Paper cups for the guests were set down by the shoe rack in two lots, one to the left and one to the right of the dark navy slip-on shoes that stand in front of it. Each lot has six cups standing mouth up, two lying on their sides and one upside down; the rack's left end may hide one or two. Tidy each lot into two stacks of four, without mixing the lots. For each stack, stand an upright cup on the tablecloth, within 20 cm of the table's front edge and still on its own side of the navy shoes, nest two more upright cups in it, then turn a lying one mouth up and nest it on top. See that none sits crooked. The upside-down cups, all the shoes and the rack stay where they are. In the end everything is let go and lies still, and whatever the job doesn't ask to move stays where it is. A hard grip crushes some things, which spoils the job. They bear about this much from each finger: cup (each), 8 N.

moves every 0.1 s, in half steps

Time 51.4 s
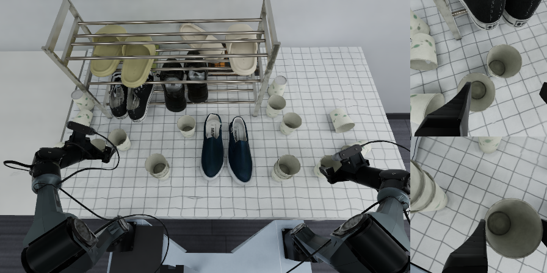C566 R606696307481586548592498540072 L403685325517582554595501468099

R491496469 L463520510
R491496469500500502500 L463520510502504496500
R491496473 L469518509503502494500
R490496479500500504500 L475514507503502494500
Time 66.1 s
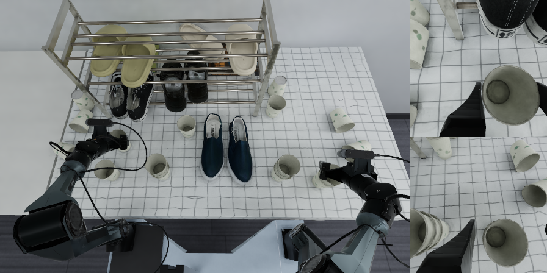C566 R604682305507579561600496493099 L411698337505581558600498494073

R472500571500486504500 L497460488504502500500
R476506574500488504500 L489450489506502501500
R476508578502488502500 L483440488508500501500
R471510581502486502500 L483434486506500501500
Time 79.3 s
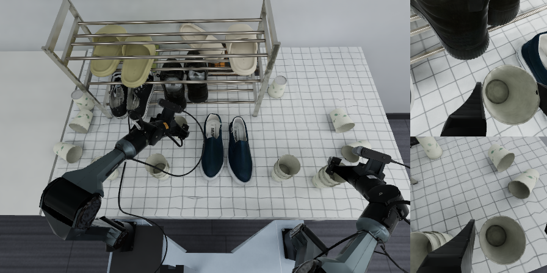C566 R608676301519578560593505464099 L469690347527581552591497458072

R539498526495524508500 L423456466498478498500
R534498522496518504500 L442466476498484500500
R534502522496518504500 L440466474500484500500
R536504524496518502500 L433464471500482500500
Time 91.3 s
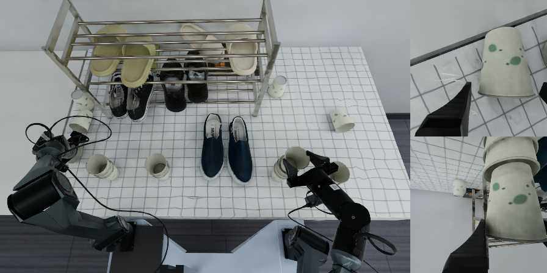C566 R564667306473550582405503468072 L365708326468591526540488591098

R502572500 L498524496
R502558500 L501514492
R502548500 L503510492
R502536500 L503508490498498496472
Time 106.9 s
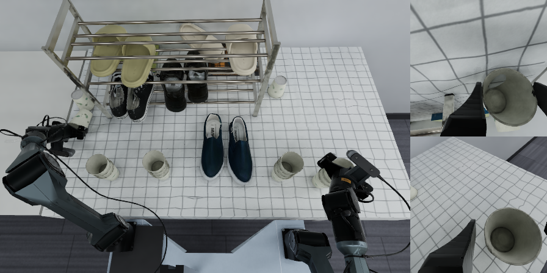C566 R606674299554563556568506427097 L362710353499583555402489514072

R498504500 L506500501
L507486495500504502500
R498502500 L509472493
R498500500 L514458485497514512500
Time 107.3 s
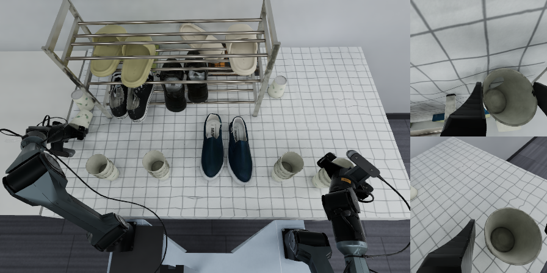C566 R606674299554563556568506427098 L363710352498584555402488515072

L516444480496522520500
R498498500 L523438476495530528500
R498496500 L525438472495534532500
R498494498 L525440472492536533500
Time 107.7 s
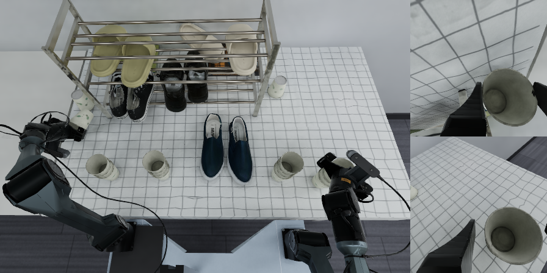C566 R606674298553563556568507427098 L366700348494585552408475530072

R500492498 L525442470492538533500
R500490498 L525444470492538535500
R500488500 L525446470492538535500
R500488500 L525448472490538535500
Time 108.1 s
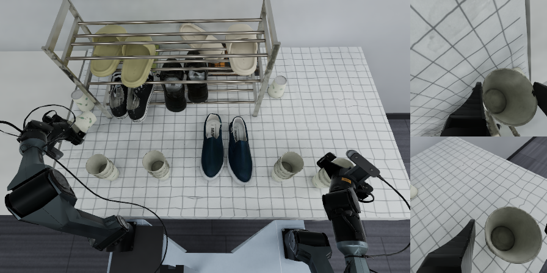C566 R606674298553564556569506427098 L371693344490586550422462550072

R500488498 L523448472490538535500
R500486498 L523446470490538535500
R500486498 L523446468490538535500
R498486498 L525448469492538535500
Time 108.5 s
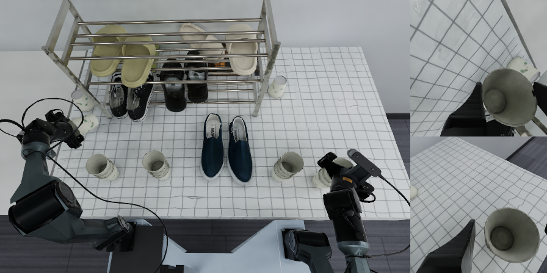C566 R606673298553564555568506427098 L375685340484586548442452566072

R498486498 L525448470492536537500
R498484498 L525450470492536537500
R498484498 L523448470490536537500
R498482500 L523448468490536537500
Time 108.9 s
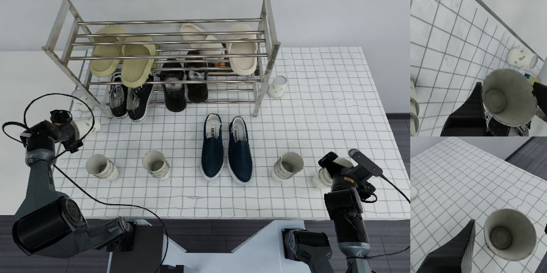C566 R605672298553564555568506427098 L380678335477585548467447578072

R500482500 L523448468490536537500
R500482500 L523450468490536537500
R500482500 L523450468490536537500
R500482498 L523452468492536537500
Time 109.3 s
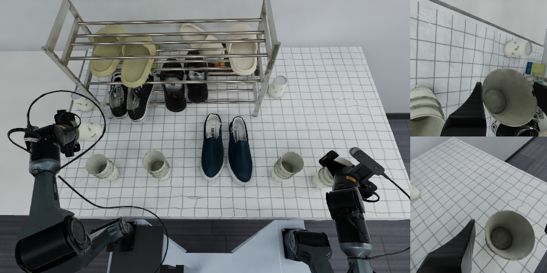C566 R605670298553564555569506428098 L385671331471582550494447585072

R500482498 L523452468492536537500
R500480498 L523454468492536537500
R500480498 L521454468490534537500
R500480498 L522456466490534537500
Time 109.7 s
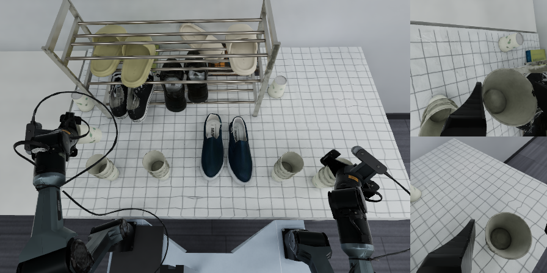C566 R605667298553564555569506428098 L389664326466578552521452585072

R500480498 L522458464490534537500
R500478500 L524462464492534537500
R500478500 L524464464492534537500
R500478498 L522470462492534537500
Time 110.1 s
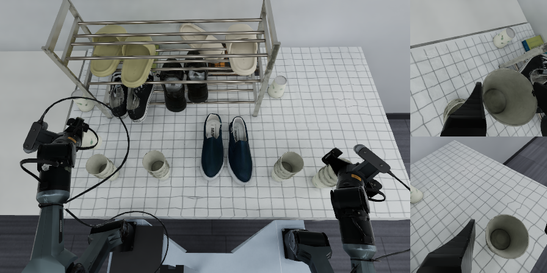C566 R605665298553564556569506428098 L394659321463574556546463580072

R500478498 L522476462490534537500
R500478498 L522484460490534537500
R500478498 L520488460490534537500
R500486498 L511490471493522525500
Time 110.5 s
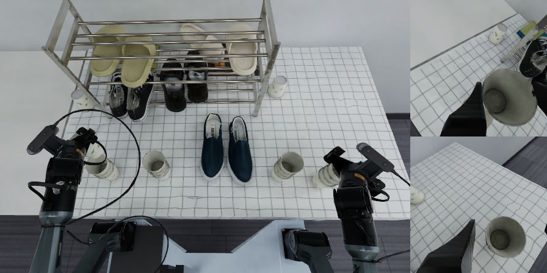C566 R605662298553564556569506428098 L399658315461570560567477571072

R500486498 L507492475495520524500
R500486498 L509494475496520522500
R500484498 L509496475496520522500
R500488498 L504494482496514516500
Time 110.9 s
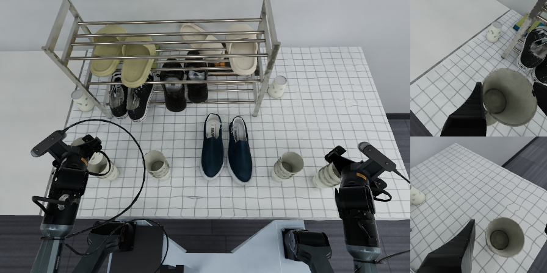C566 R605660298553564556569506428098 L401658312461568562577487563072

R500490498 L502494484497512514500
R500490498 L502496484497512514500
R500488498 L504498482496514516500
R500486498 L502500484496514516500
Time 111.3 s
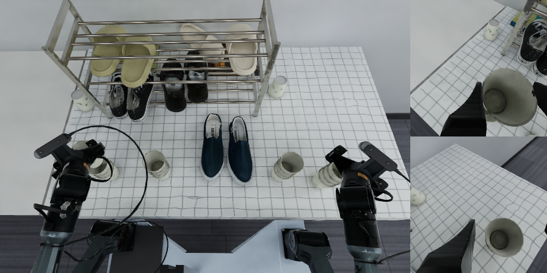C566 R605659298553564556569506428098 L403659310461567564582493557072

R500486498 L502500484496514518500
R500490498 L499496488499508512500
R500492498 L497492492499504508500
R500494498 L494490495
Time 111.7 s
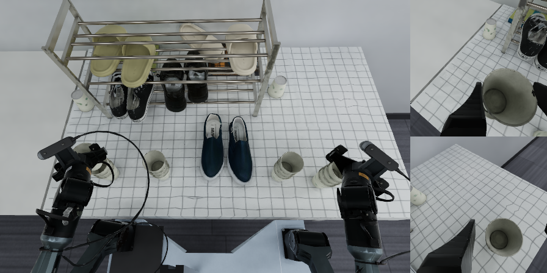C566 R605659298553564556569506428098 L404660308461566564585499552072

R500494498 L494492495
R500494500 L494490495
R500496500 L494490497
L496492498
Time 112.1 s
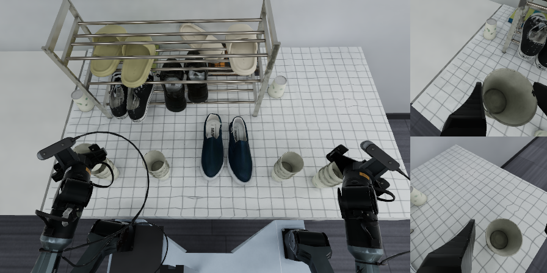C566 R605658298553564556569507428098 L403660308461566564585500552072

L496492500
L498494500
L500494500
L500496500
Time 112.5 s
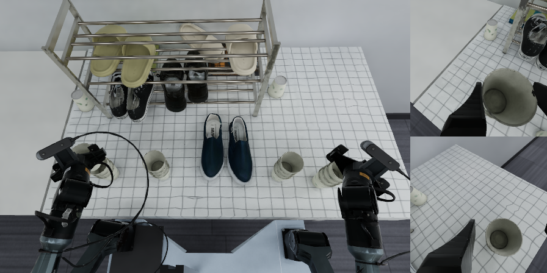C566 R605658298553564556569507428098 L403659308460565564585500552072

hold
hold
hold
hold
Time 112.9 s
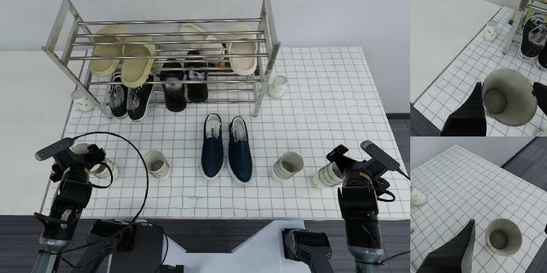C566 R605658298553564556569507428098 L403659308460565565585500552072

hold
hold
hold
L500504502503500494500
L500506502505500490500
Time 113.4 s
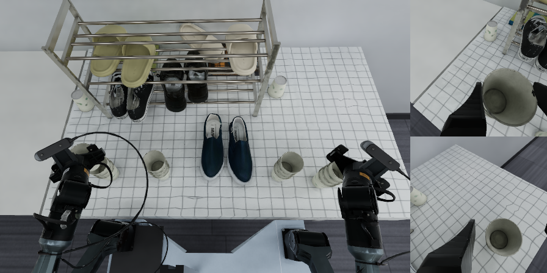C566 R605658298553564556569507428098 L403658307460565565585499553072

L504518504505500490500
L508530505505502494500
L506552503
L504564502
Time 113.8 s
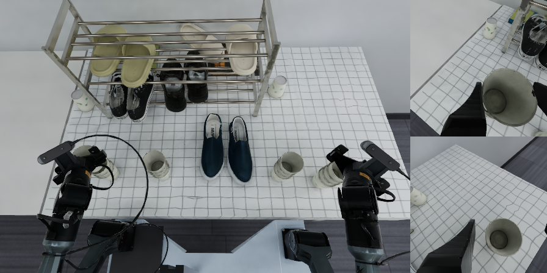C566 R605658298553564556569507428098 L403664307462565566585496553072

L502562504
L503554506
L504540504
L504532504
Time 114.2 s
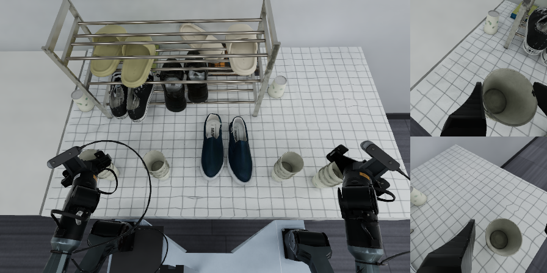C566 R605658298553564556569507428098 L403671307462564566585495553072

L502524502
L504518502
L504512502500502498527
L502510502500502498527
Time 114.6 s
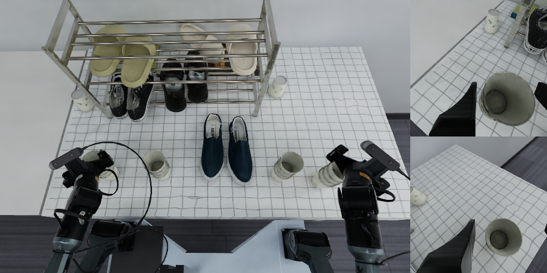C566 R605658298553564556569507428098 L403673308462564567585495553090

L504498500498502498515
L504490498
L504466496
L503448494
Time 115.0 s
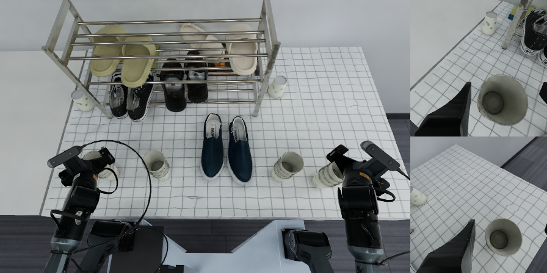C566 R605658298553564556569507428098 L403669308463564568585495552098

L501426494
L501414494
L503442494
L502478496
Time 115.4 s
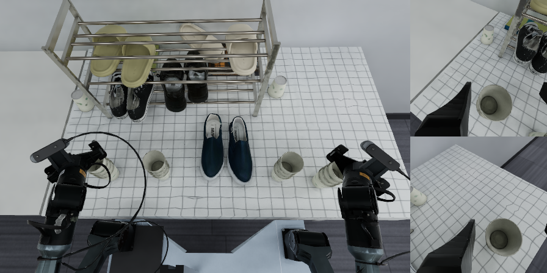C566 R605658298553564556569507428098 L403656308463563569585494552098

L502506498
L502510500
L502510500
L502510500
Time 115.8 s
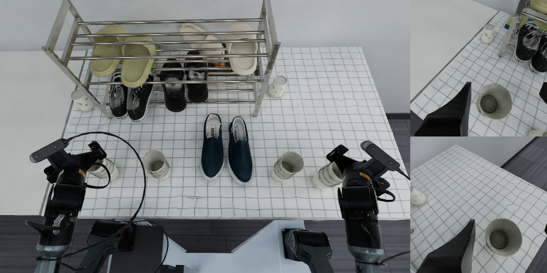C566 R605658298553564556569507428098 L403656307464564568585494552098

L502508500
L500506500
L500504500
hold
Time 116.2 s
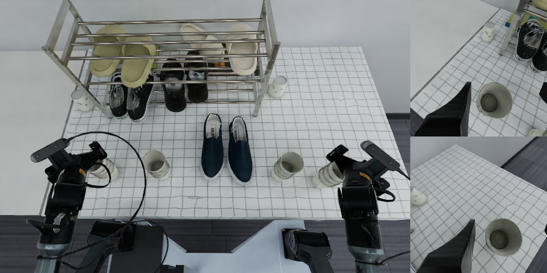C566 R605658298553564556569507428098 L403657307464565567585494552098

hold
hold
hold
hold
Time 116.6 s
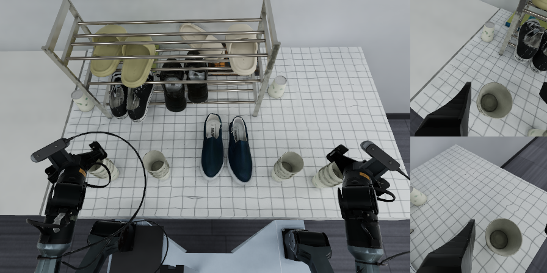C566 R605658298553564556569507428098 L403657307464565567585494552098

hold
hold
hold
hold
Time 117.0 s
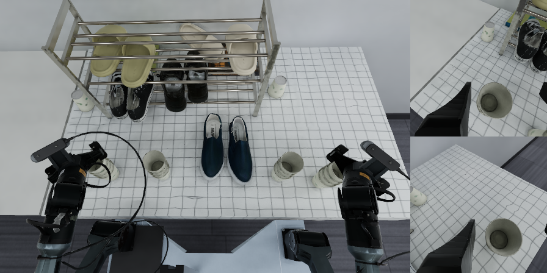C566 R605658298553564556569507428098 L403657307464565567585494552098

hold
hold
hold
hold
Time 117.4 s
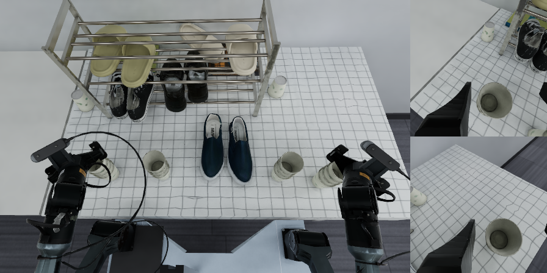C566 R605658298553564556569507428098 L403657307464565567585494552098

done
